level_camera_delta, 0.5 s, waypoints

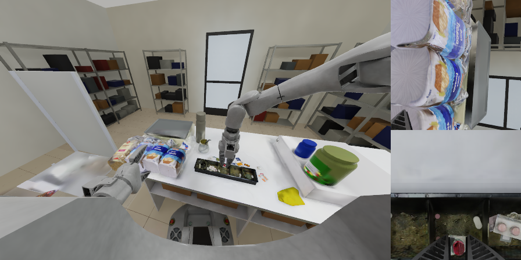R 166 517 426, -1 100 0, -97 -1 26, 16. L -227 381 347, 1 36 93, -1 -93 36, 119. Base. Camera 568, -1 54 84, 100 1 0

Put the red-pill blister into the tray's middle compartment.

R497513496500500500498 L500500500 B500500500
